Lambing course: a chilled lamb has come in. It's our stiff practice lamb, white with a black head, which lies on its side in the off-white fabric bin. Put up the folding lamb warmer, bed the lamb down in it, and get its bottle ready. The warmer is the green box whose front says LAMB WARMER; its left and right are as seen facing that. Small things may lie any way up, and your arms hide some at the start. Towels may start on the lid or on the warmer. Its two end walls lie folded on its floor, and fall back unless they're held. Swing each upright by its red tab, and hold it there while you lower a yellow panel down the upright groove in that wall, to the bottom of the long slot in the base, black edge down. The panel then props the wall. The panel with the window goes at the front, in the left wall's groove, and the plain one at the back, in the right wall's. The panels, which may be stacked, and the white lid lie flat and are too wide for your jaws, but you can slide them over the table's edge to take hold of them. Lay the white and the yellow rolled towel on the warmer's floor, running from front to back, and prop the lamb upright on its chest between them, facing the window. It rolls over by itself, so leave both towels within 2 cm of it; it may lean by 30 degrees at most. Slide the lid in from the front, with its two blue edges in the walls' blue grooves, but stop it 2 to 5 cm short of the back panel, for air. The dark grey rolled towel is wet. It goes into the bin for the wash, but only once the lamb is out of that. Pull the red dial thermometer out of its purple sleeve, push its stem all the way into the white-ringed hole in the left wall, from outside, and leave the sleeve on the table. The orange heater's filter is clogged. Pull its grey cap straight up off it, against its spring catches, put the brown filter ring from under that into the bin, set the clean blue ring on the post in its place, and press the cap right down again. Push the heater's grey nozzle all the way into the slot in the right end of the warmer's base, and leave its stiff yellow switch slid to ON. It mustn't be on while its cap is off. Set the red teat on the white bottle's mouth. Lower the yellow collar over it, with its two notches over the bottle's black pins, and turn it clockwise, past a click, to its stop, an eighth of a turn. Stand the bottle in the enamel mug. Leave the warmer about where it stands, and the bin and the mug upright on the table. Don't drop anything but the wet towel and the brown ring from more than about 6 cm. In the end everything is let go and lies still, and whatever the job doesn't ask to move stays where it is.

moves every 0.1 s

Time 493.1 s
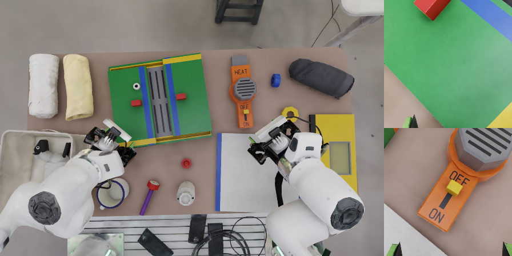C587 R551684257478583551578483560087e603579132 L440692252516588544582512445086e397576133

R512504493497493498500 L504497507496505504495
R524508485495485496500 L507494514493511508495
R531509481493483496495 L511490521491513510492
R528508481494483496495 L510492520491512510500
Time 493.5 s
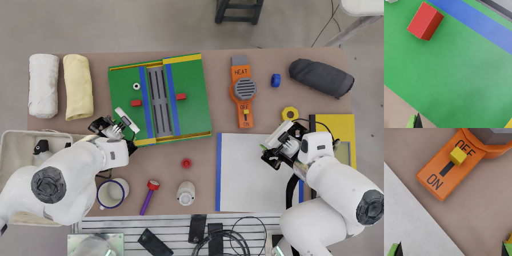C587 R561688252475588540563484576084e611579129 L442690257512594533572515432079e399577139

R527509482494483496494 L509494517491512510492
R529509482494483496500 L509492518491512510500
R529508481493483496500 L509491519491512510492
R528508482493483495500 L509492518492512510500
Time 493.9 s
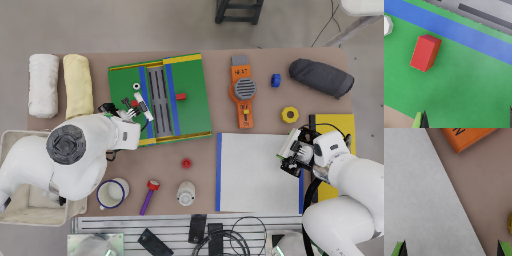C587 R573692244473593525541488590080e617581126 L446687264503598519556515418069e403578150

R528508483494483495495 L509492518492512510492
R528508483494483495495 L509492518491512510500
R530508482494484496494 L509492519491513510492
R530508483493484496500 L509492519491513510500
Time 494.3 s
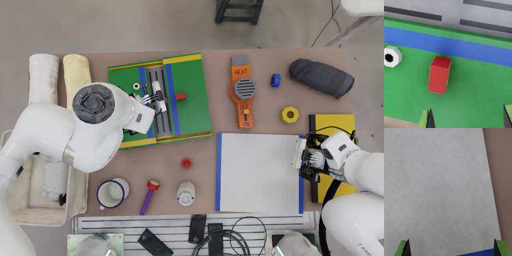C587 R585696237475596510516494598073e620582125 L449684271491599508537510408060e409583161

R528513484494484496500 L509492517492512510492
R523516487495486496500 L508491516493510509500
R516515492497491497500 L506493512495507506500
R507514498499497499500 L504495510495506505500
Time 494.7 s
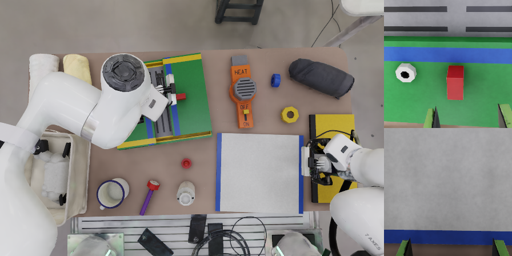C587 R593702232479598500500500600072e620581128 L452682276481598500523505403054e415588171

R502515500 L504495509495506505500
R500517501 L505495509496506505500
R499514501 L505496508497505504500
R499507501 L502497505498503503500
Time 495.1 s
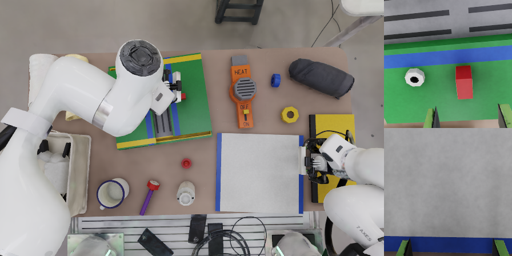C587 R593707232479598500500500600072e619581132 L454681279475597497516501401054e418592176

R500507500 L501498503
R500507500
R500508501
R499506501
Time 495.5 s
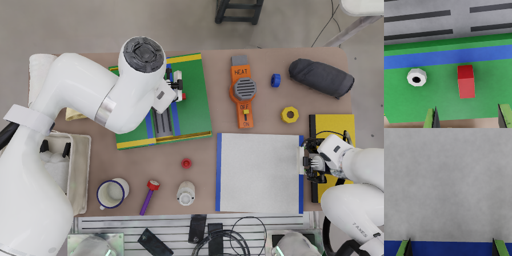C587 R593710232479598500500500600072e618580134 L454680280474597496515500401054e419593177

R500505501
R500506500
R500504501
R499502501
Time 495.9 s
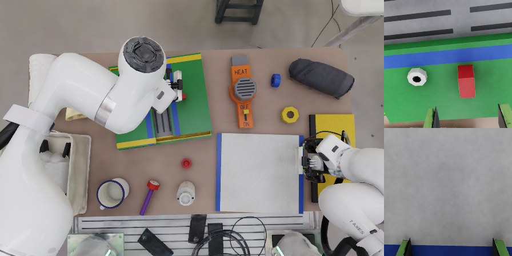C587 R593712232479598500500500600072e618580135 L454680280474596496515500401054e419593177

hold
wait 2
R500502500
R500504500
R500504500
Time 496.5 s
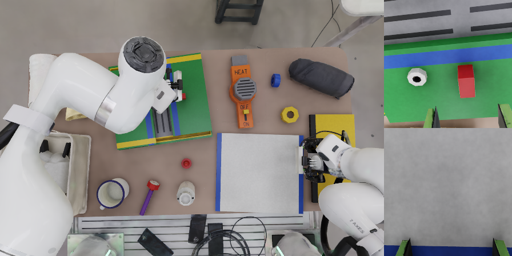C587 R593712232479598500500500600073e618580135 L454680280474596496515500401054e419593177

R500503500
R500503500
R500503500
R500503500
R500503500
R500503500
R500503500
R500503500
R500503500
R500503500
R500503500
R500503500
R500500500
R500497500
R509497500
R517497499
R521499499
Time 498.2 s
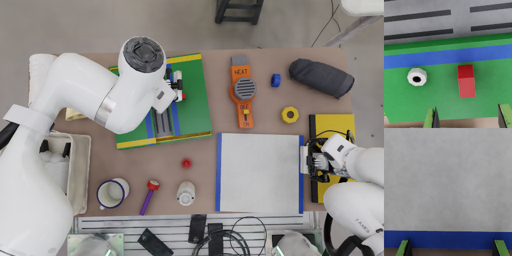C587 R598711232479598500500500600073e618580135 L454680280474596496515500401054e419593177

R518499499
R517500499
R520500499
R524500499
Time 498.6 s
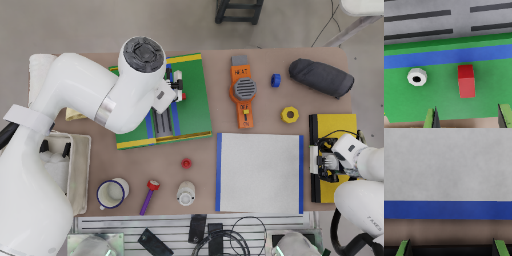C587 R604710233478598501500499600073e619581134 L454680280474596496515500401054e419593177

R528502498
R526503497
R520503498
R511503498
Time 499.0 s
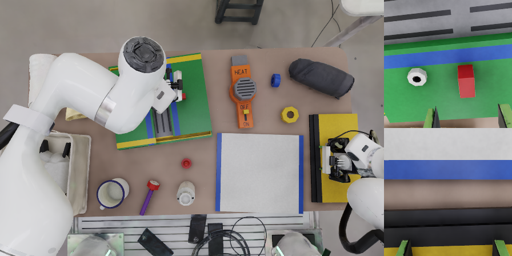C587 R612710233478598501500499600073e620581132 L454680280474596496515500401054e419593177

R506503498
R499479498
R496455498
R496460499
